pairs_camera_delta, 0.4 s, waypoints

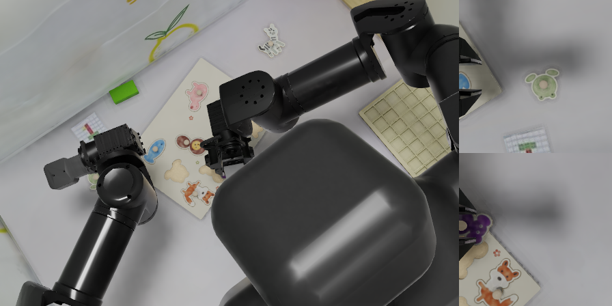R 2 29 1216, 4 35 94, -98 18 -3, 26. L -207 23 1184, 0 15 99, -37 -92 14, 27. Camera 1236, 0 -16 -99

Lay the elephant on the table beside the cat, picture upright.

R: position x=+0 y=+1 z=+2 rotation rx=+0.0 ry=+0.0 rz=-0.3 grip=-26 | L: position x=+0 y=+0 z=+0 grip=+1
